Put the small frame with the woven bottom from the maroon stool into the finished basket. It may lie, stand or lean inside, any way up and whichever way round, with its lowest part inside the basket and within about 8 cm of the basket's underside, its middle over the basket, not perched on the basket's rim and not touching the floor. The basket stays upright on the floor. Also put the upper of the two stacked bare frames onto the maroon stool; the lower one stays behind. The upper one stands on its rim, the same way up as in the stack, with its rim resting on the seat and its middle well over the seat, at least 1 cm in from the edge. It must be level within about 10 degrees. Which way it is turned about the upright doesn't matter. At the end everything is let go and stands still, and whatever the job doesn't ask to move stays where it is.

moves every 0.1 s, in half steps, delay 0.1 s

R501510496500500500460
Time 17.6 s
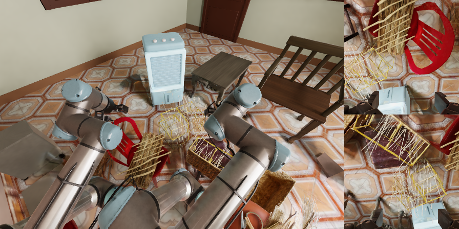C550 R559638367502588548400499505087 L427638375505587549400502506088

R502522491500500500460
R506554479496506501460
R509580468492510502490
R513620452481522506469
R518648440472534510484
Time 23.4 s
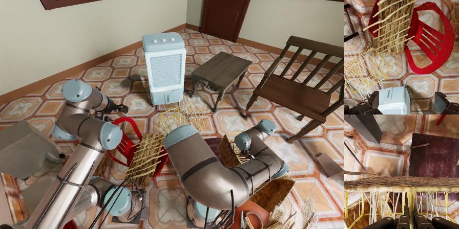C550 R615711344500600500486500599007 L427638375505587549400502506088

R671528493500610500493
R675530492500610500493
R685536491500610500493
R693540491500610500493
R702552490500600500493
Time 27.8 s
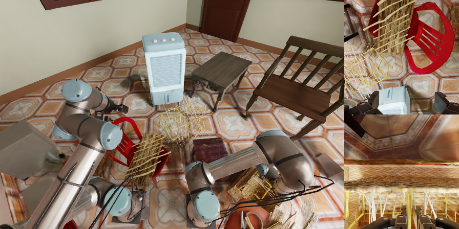C550 R683803337500600500579500561023 L427638375505587549400502506088

R500500500500500500514
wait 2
R500486500
R500472500
R500430500
R498392501
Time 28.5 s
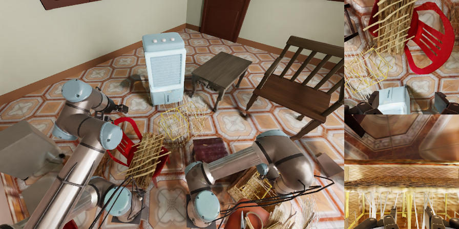C550 R683802337500600500579500561045 L427638375505587549400502506088

R482352516
R465322531500498500500
R432318560500488500500
R402324585500480500500
R375346608500464500500
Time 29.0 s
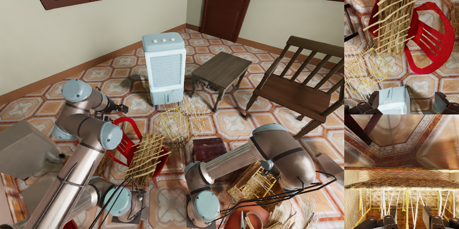C550 R680781340500600500579500562045 L427638375505587549400502506088

R356366626500452500500
R342390636500438500500
R334406643500426500500
R334424643500418500500
R335438641500412500500
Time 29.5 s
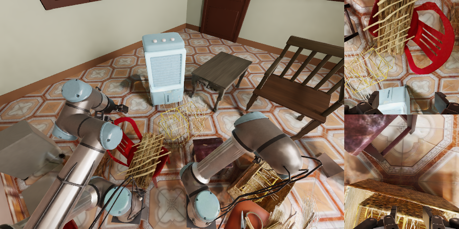C550 R659761359500600500560500580045 L427638375505587549400502506088

R344450634500410500500
R348460628500408500500
R355466622500406500500
R360472619500406500500
R365474615500406500500
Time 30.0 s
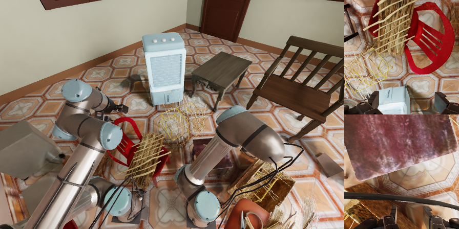C550 R636754379500600500517500599045 L427638375505587549400502506088

R368476612500406500500
R375476612500406500500
R376476610500406500500
R376478610500406500500
R377478607500406500500
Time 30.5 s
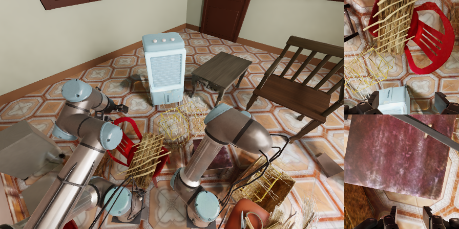C550 R617750396500600500468500595045 L427638375505587549400502506088

R377480607500406500500
R377482607500404500500
R375482608500404500500
R374482608500404500500
R372480611500406500500
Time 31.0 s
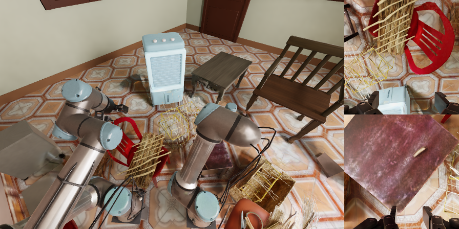C550 R599747413500600500426500568045 L427638375505587549400502506088

R370480611500406500500
R365480615500406500500
R362480618500406500500
R355478624500406500500
R349476630500406500500
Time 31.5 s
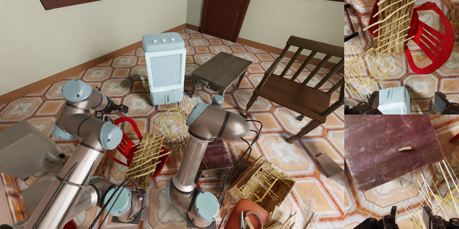C550 R580744430500600500403500525045 L427638375505587549400502506088

R339476639500408500500
R331476646500410500500
R322480653500418500500
R319482656500424500500
R317492656500438500500
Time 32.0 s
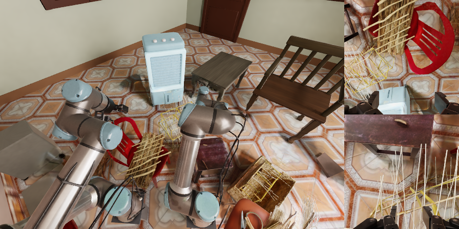C550 R556741451500600500402500478045 L427638375505587549400502506088

R317502656500450500500
R336522638500466500500
R356540620500478500500
R397550583500488500500
R430556554498494501500
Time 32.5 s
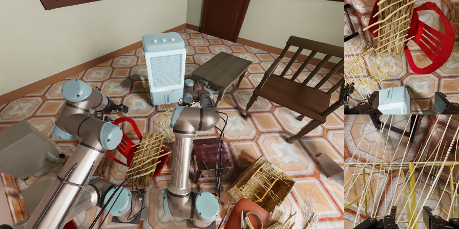C550 R531742474500600500411500455045 L427638375505587549400502506088

R460544528
R477530515
R487516506
R492508502
R496504499
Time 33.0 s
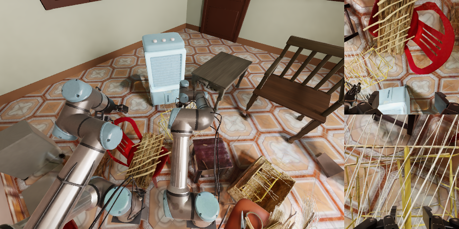C550 R525748479500600500412500453045 L427638375505587549400502506088

R496502499
hold
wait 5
R502514499
R501528498
R501568496
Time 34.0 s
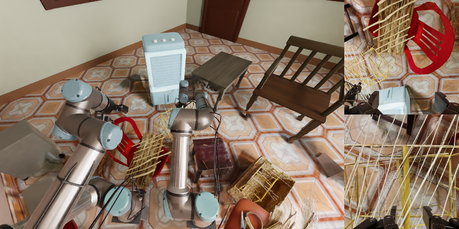C550 R524749479500600499412499453045 L427638375505587549400502506088

R502606493
R502624493
R502632493
R501612496
R501590496
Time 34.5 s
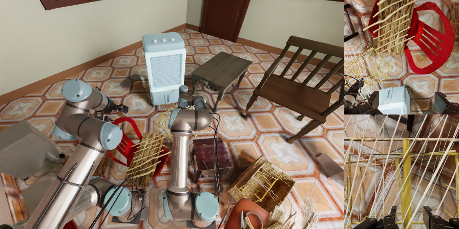C550 R524763478500600500412499453045 L427638375505587549400502506088

R501558498
R501534498
R501516498500500500460
R501506498500500500460
R501502498500500500460
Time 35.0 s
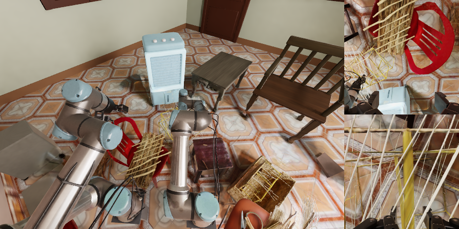C550 R524771478500600500412500453045 L427638375505587549400502506088

hold
R501500498500500500465
R502498499500500500481
R502498499500500500493
R502498499500500500493
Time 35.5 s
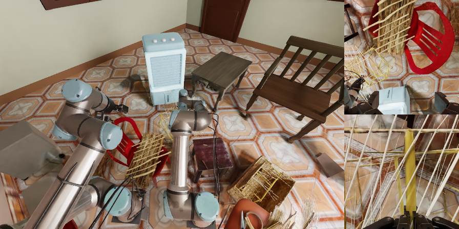C550 R524771478500600500412499453007 L427638375505587549400502506088

R502484499500500500493
R500468500
R501426502
R501388502
R501344502
R501308502
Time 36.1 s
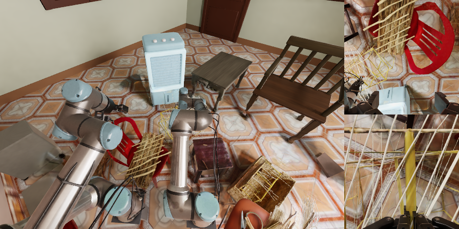C550 R524764477500600499412499453007 L427638375505587549400502506088

R506296492
R513296480
R537320441
R558342406
R581382364
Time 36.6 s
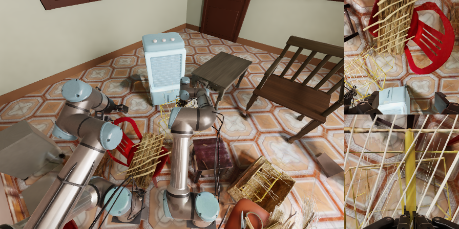C550 R526736475500600499412499453007 L427638375505587549400502506088

R595414336
R607444318
R612466306
R616482301
R618490298
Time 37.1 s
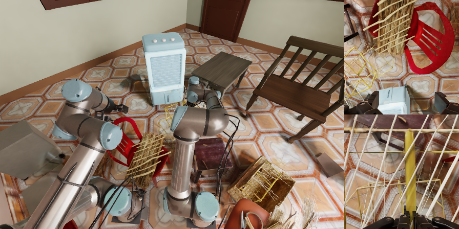C550 R541723451500600499412499453007 L427638375505587549400502506088

R618496298
R618498298
R618500298
R618502298
R618506298
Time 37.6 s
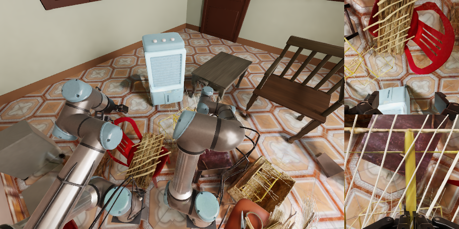C550 R559722420499600499412499453007 L427638375505587549400502506088

R618512298
R609524311
R601534326
R576542369
R552546407
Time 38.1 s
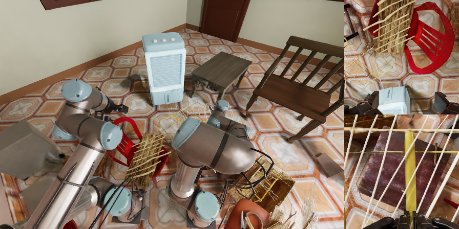C550 R576725391499600499412499453007 L427638375505587549400502506088

R532536445
R516524470
R509512487
R505506494
hold
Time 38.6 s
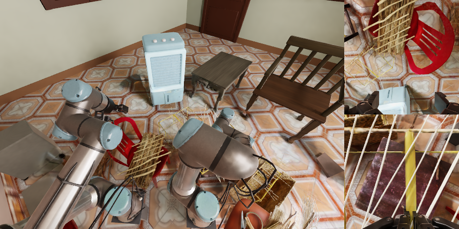C550 R581729382499600500412499453007 L427638375505587549400502506088

hold
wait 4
R502512499
R502524499
R503542497
R503556497
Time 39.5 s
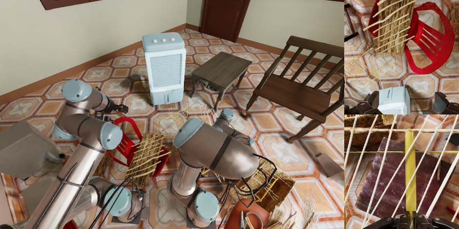C550 R582731382500600500412500453007 L427638375505587549400502506088

R501556498
R501552498
R499538498
R499526498
R499514498500500500538
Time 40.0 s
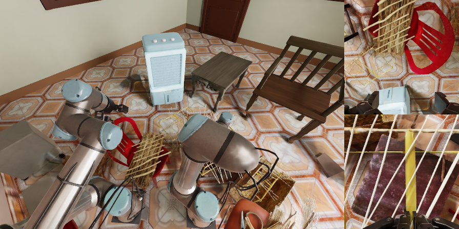C550 R582738381500600500412500453007 L427638375505587549400502506088

R499508498500500500538
R499504498500500500538
R499502498500500500538
R499502498500500500530
R500500500500500500514
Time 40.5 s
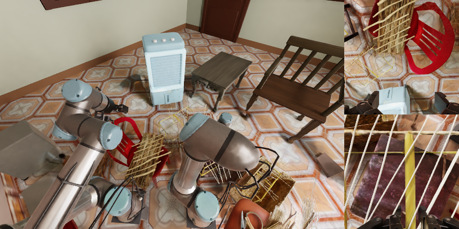C550 R582739381500600500412500453038 L427638375505587549400502506088

R500500500
hold
R500488500500500500540
R500476500500500500540
R500444500500500500540
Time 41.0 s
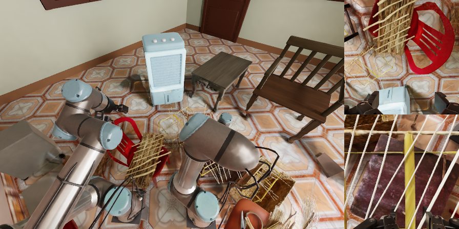C550 R582739381500600500412500453045 L427638375505587549400502506088

R501412502500500500540
R501370504500500500531
R501340502500500500515
R501332502
R501334502
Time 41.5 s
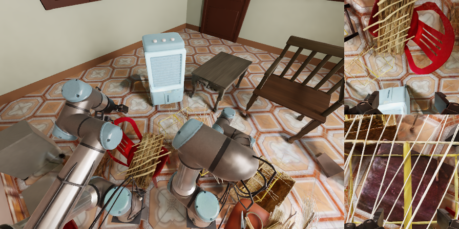C550 R582726381499600499412499453085 L427638375505587549400502506088

R500364500
R500392500
R500428500
R500456500
R501474502
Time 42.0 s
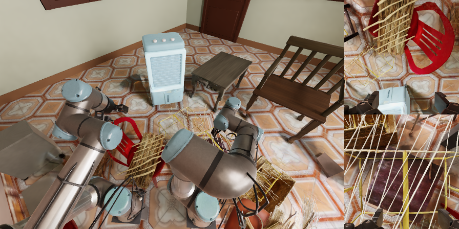C550 R582707381499600499412499453087 L427638375505587549400502506088

R501486502
R501492502
R501494502
R501496502
hold
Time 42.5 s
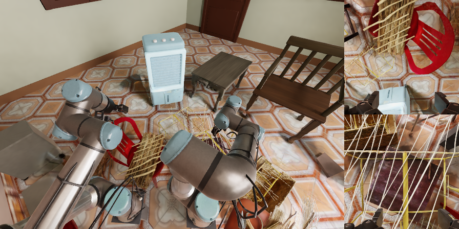C550 R582705381499600499412499453087 L427638375505587549400502506088

hold
hold
hold
hold
hold
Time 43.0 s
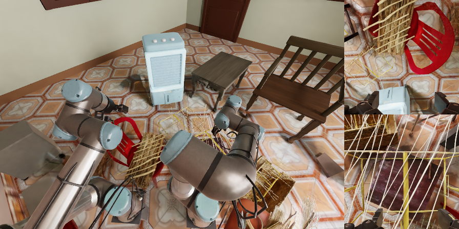C550 R582704381500600500412499453087 L427638375505587549400502506088

hold
hold
hold
hold
hold
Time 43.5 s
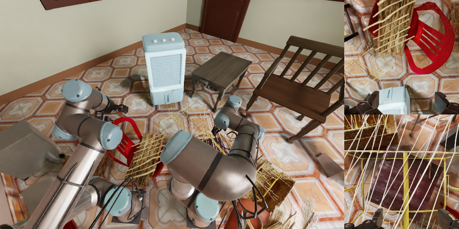C550 R582704381500600500412499453087 L427638375505587549400502506088

hold
hold
hold
hold
hold
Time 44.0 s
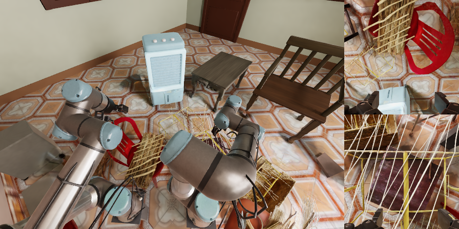C550 R582704381500600500412499453087 L427638375505587549400502506088

done
